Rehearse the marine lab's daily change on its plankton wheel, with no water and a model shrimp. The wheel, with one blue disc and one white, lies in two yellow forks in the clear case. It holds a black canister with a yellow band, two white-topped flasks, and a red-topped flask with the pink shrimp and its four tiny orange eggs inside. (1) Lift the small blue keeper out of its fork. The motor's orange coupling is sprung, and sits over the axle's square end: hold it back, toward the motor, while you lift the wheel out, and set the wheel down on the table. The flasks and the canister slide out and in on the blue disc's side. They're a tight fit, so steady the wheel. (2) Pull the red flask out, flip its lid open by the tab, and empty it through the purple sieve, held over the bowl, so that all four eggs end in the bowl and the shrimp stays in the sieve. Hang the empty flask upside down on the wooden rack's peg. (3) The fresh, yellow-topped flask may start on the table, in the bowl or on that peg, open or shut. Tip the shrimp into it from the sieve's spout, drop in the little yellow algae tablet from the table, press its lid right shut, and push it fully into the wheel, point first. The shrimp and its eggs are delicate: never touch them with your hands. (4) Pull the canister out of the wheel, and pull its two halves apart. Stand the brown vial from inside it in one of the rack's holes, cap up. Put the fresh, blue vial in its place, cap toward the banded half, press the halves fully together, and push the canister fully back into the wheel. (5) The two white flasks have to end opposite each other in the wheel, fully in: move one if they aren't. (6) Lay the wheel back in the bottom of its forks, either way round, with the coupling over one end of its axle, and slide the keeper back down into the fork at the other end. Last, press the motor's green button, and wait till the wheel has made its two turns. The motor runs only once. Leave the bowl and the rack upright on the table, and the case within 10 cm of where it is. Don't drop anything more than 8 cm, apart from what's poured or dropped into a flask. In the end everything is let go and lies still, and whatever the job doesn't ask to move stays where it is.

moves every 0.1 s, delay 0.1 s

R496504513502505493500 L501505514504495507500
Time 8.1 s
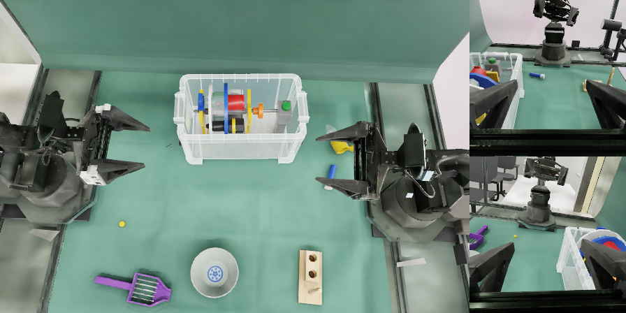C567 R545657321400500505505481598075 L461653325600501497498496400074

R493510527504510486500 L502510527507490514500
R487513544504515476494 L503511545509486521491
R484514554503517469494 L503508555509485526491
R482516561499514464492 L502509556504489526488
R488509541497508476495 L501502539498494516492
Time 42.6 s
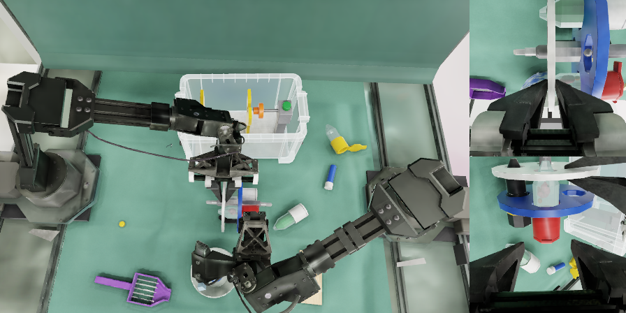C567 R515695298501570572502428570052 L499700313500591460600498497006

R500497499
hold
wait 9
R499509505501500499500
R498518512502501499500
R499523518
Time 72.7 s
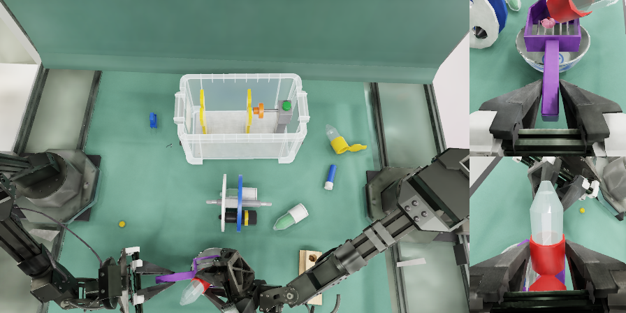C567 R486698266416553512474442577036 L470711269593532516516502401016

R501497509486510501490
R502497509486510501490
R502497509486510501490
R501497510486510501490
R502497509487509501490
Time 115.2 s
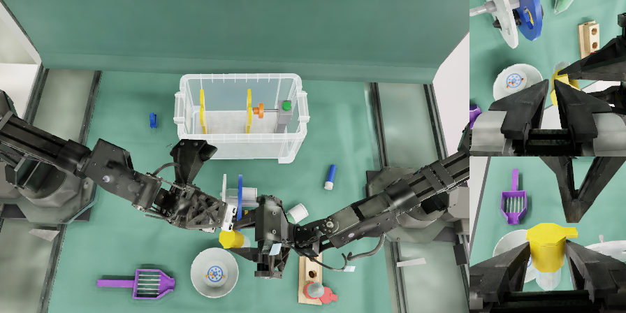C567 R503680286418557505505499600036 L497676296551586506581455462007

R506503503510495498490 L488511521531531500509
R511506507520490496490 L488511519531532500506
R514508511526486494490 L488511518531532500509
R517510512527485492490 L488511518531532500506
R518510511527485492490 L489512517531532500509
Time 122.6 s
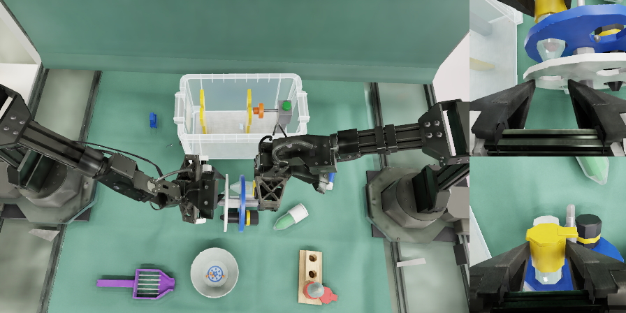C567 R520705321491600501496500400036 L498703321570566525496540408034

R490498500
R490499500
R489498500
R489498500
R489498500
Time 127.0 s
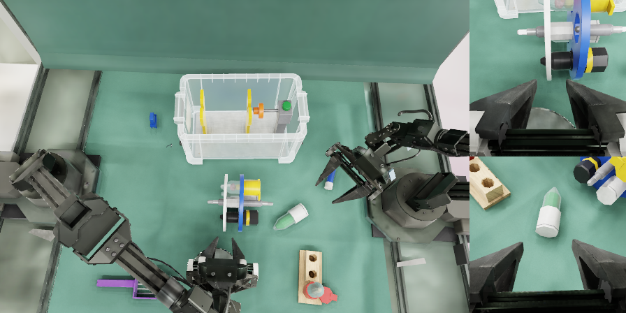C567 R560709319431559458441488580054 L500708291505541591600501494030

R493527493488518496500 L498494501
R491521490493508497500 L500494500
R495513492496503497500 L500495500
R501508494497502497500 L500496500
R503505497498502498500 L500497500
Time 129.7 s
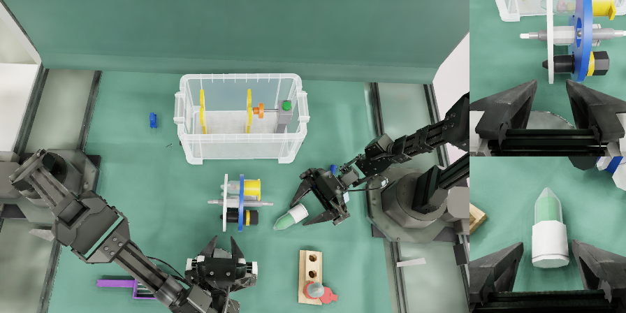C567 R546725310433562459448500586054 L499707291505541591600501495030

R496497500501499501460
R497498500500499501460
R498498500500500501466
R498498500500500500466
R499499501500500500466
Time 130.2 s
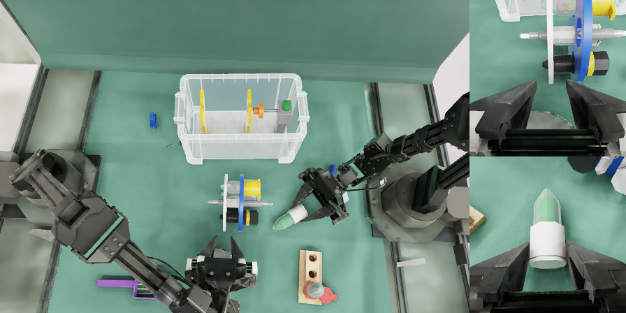C567 R545725310433562459448499585036 L499707291505541591600501495030

R499485500
R499472500501500501490
R495463499512501503490
R491462497522502504490
R487468494527505503490
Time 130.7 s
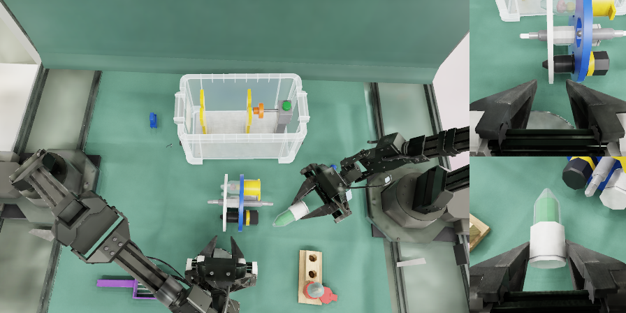C567 R544714310432565467449490586036 L499707291505541591600501495030

R485474495526509503490
R483479496524514504490
R482481498522517506490
R482481498520519510490
R482483498519521513490
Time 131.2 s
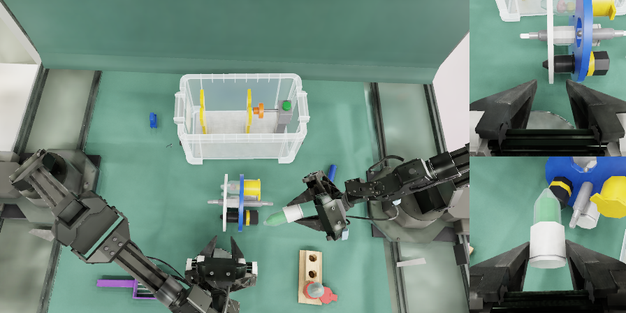C567 R538705306426568504468460586036 L499707291505541591600501495030

R482487498521519516490
R483490497522517518490
R486495499520513516490
R488498498518510514490
R492498500511506509490
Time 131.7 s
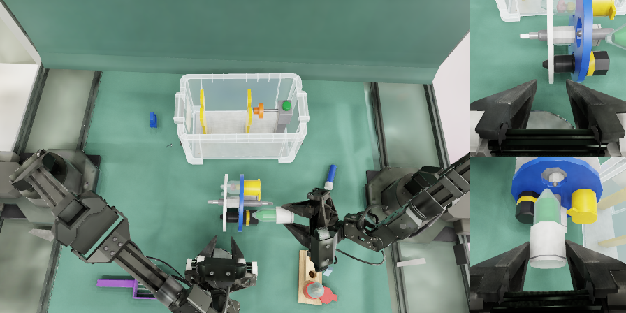C567 R533704305421547540498433575036 L499707291505541591600501495030

R495496499506502505490
R496496500502501503490
R497496501
R497495500
R497495500
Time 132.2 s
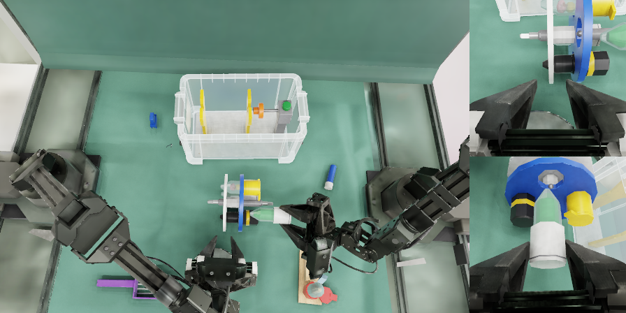C567 R532704305420542543502430572036 L499707291505541591600501495030

R498497500
R499498501
hold
hold
hold
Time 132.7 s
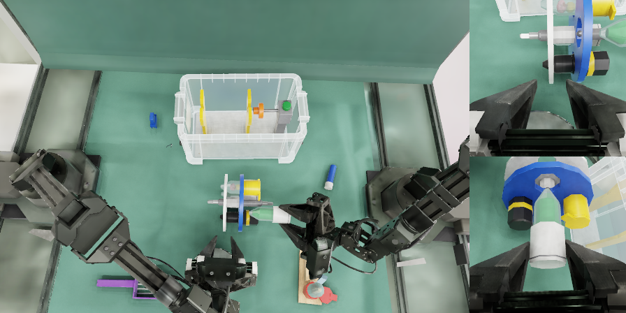C567 R532704305420541544503430571036 L499707291505541591600501495030

hold
L499504509501501499500
L499509518
L500510523500501498500
L502508525
L501507523
L501506519
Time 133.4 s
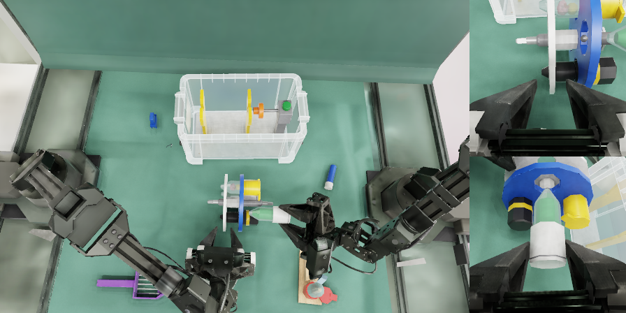C567 R532704305420541544503430571036 L499711299507540591600500493030

L501505515
L501504514
R495501502502499499490 L500503510
R489501506504498497490 L500501506
R485501506504498498490 L500500504
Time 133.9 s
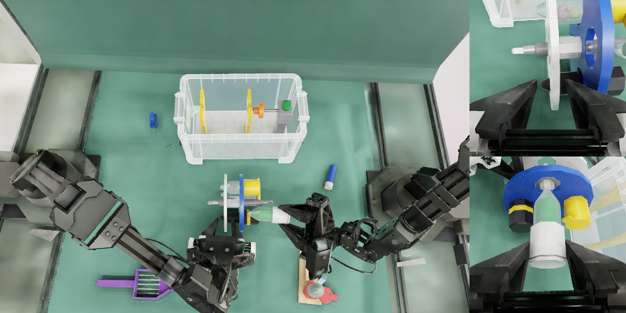C567 R530704306420541543501429570036 L499712303507540591600500493030

R484501505 L500499503
R490500501 L501499503500499500471
R496500500 L501500503500499500470
L500500502500500500484
hold
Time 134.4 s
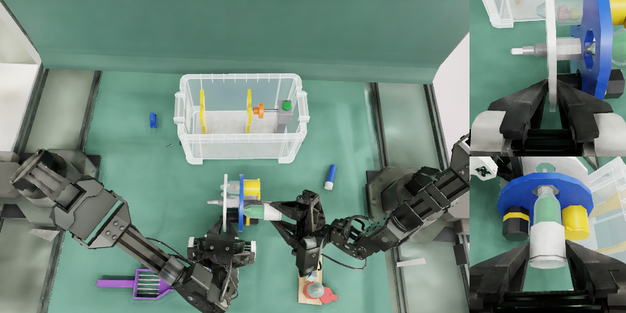C567 R526704307420541543501428569036 L500712304507540591600500493006

hold
L500500501500499500495
hold
hold
hold
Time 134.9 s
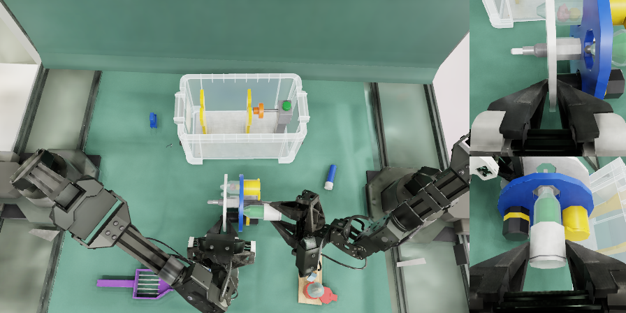C567 R526704307420541543500427569036 L500712304507540591600500493006

hold
hold
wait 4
R497501501
R494501502500499500490
R492501502501498500490
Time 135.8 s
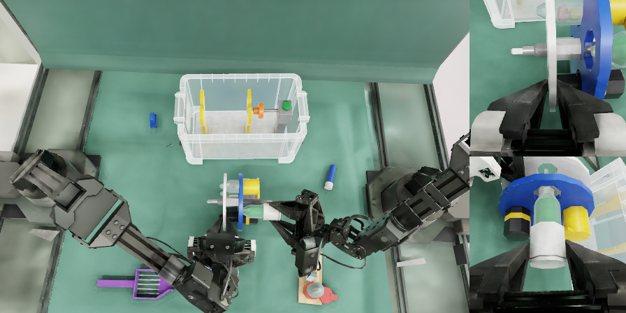C567 R526704307420541543500427568036 L499712304506540591600500494006

R492501501
R492501500
R492500500
R491499499
R492499499
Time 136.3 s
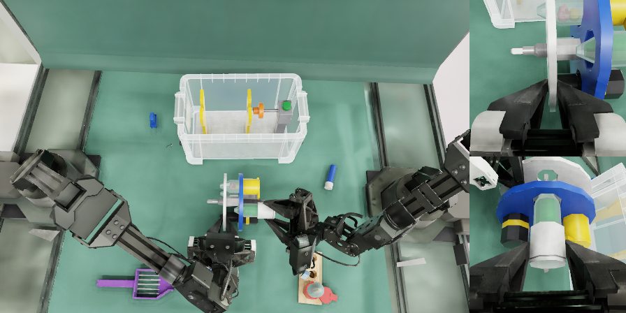C567 R522704308419540542499426568036 L499712304506540591600500494006

R492500500
R491500500
R490500501
R491500500
R491499500
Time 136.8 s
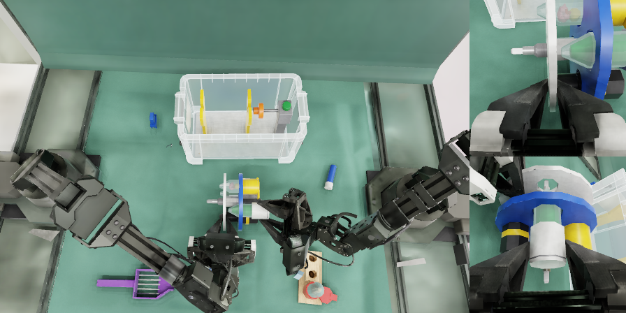C567 R519704308419540542499426568036 L499712304506540591600500494006

R491499500
R491499500
R491499500
R491499500
R491499500
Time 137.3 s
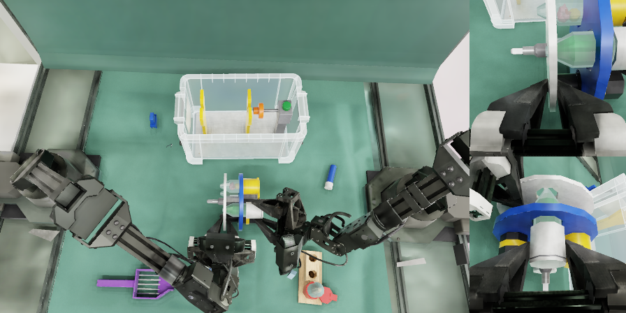C567 R515704308419540542499426568036 L499712304506540591600499494006

R491499500
R491499500
R490498499
R489499501
R500500500 L502499500
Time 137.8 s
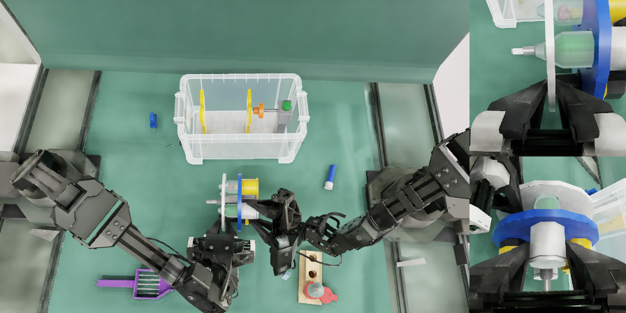C567 R513704307419540542498426567036 L498712304504540592600500495006

R500500500 L503499501
L504499501
L503499501
R500500500500500500521 L504499501
R499499500500500500521 L504499501
R500500500500500500517 L504499501
hold
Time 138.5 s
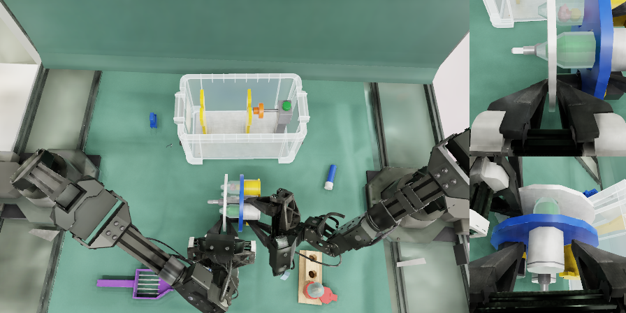C567 R513704308419540543498426567055 L500712304507540591600499493006

hold
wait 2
R510496495
R520491491
R536487491
R546486495
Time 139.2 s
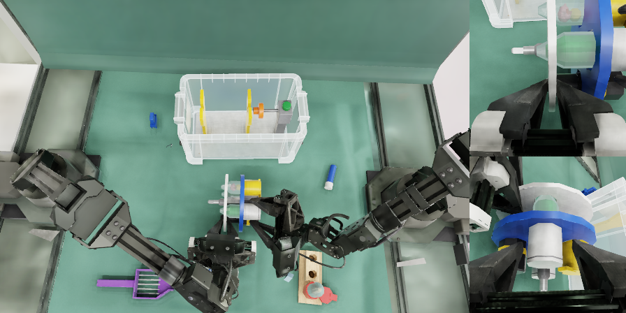C567 R516702306419540543499426567055 L500712304507540591600499493006

R538487494500504496500
R525487492499509492500
R507488487498514488500 L499490502494500500495
R494487483497517487500 L499480501488500499495
R490490484497515488500 L499476502479501499495
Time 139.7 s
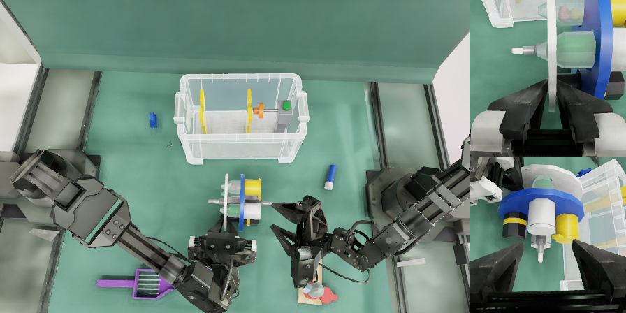C567 R525695301431550552499427568055 L500711304505545589600500494006

R491494486498513489500 L499475502474502497495
R495497491498507494500 L499476503472502497495
R498499496499504498500 L499478504472501497495
L499479505472501497495
L499479503472501496495
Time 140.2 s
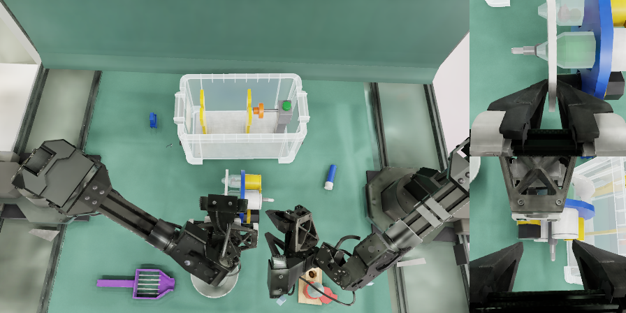C567 R523694297442557558500428570055 L500704306505577564600499493006

L499480502472501496495
L499481502471501497495
L499484503471501497495
L499486504471501496495
L499488505471501496495
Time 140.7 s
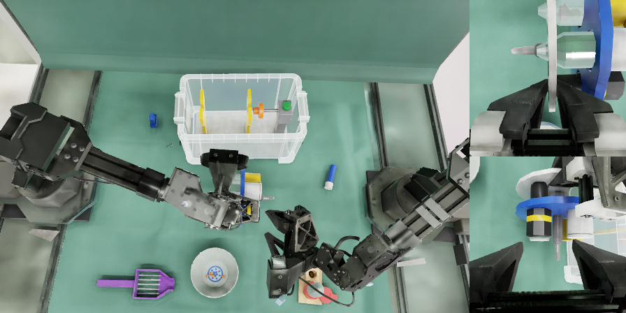C567 R523694297442557558501428570055 L500699309505596526600497494006

L500489504471501496495
L501489504471500496495
L501489503471500496495
L500489502471500496495
L500489502470499497495
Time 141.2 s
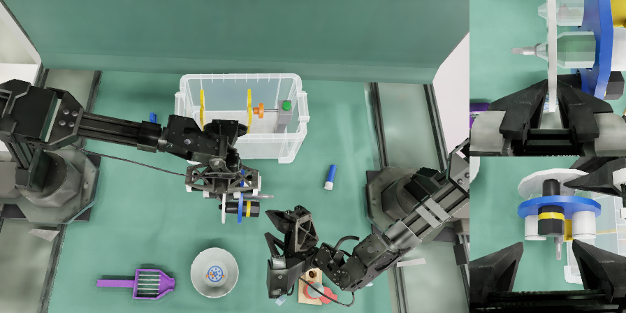C567 R523694297442557558501428570055 L499697314504599485600495494006

L501497499476499497495
L502506495482499497495
L502513491488500498495
L502517489492500498495
L501513489495500499496
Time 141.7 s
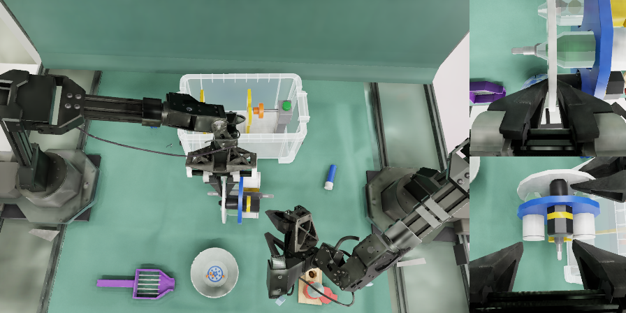C567 R523694297442557558500428570055 L499698315506592462600492496006

L502507492496499499495
L502504493497499500495
L501504493
L501504493
L502503494
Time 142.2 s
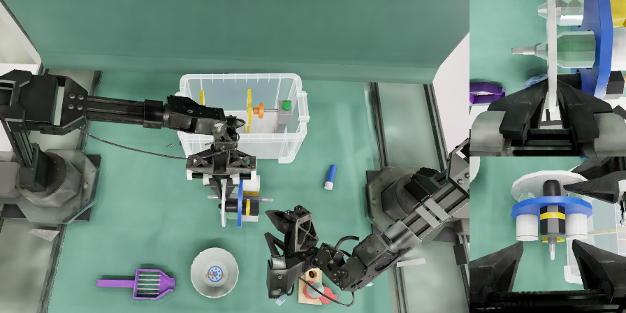C567 R523694297442557558500428570055 L499700315506592461600492496006

L501502494
L501501495
L500501496
hold
hold
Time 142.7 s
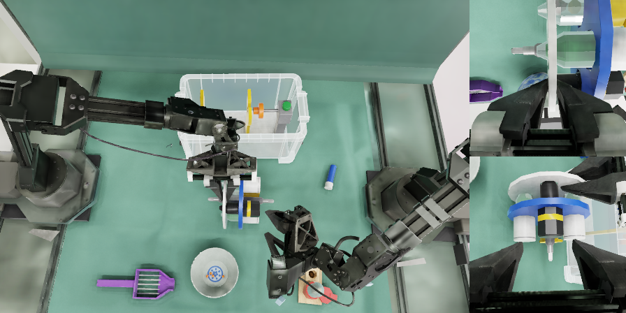C567 R523694297442557558500428570055 L500700314507591459600491497006

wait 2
R494505508499500499500
R488510516498501498500
R483515522
R481517523
R484516518
R487514514
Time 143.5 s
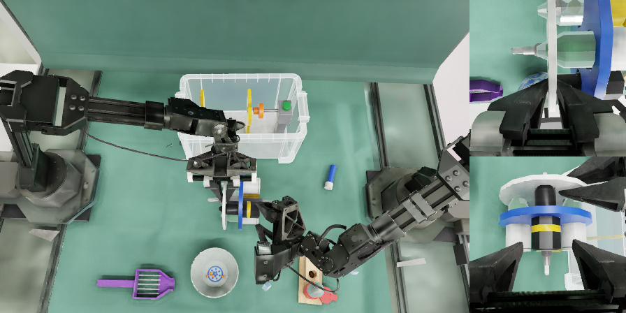C567 R517698304443559558500430571055 L500700313507591459600492497006

R490512511
R491511510
R495507507
R498504504
R500502502
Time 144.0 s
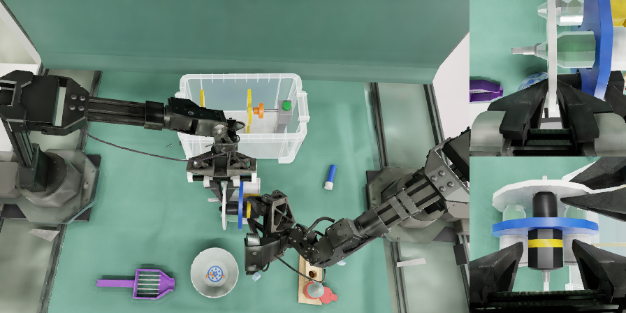C567 R513702308443558558499429571055 L500700313507591459600492497006

hold
R500502501500501500460
R501502501500501500460
R501501501500501500460
R500499501500500500466
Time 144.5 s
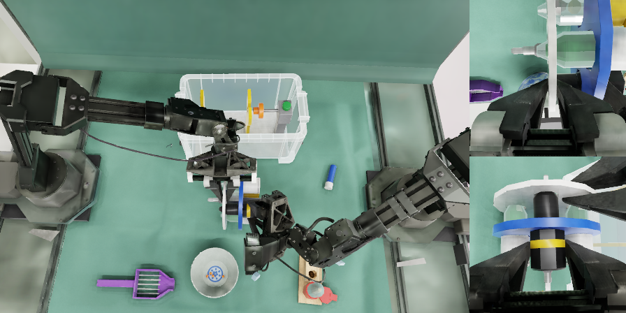C567 R513703308443559558500430571036 L500700313506591459600492497006

R500499502500500500466
R500500502500500500466
R509499501
R518499502
R530499500
R538498500
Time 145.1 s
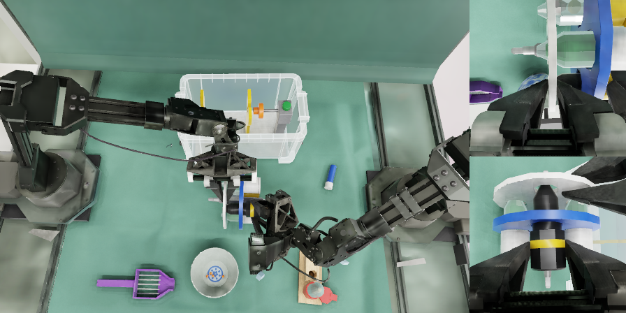C567 R518703308443558558500429571036 L500700314507591460600491497006

R539499500
R537499500
R529499498
R523498497
R514499498
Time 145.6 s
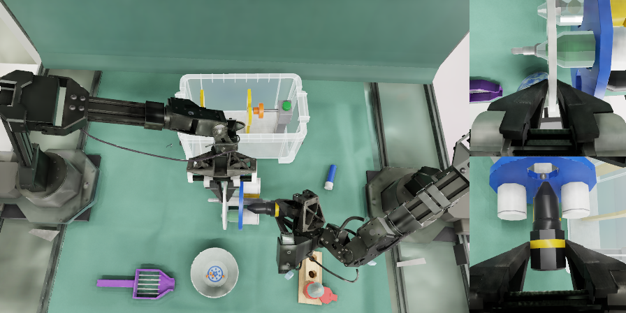C567 R532702308444559559500429571036 L500700313507591459600491497006

R507499497
R503500497
R502500497
R502500497
R502500497
R502500497
R501500498
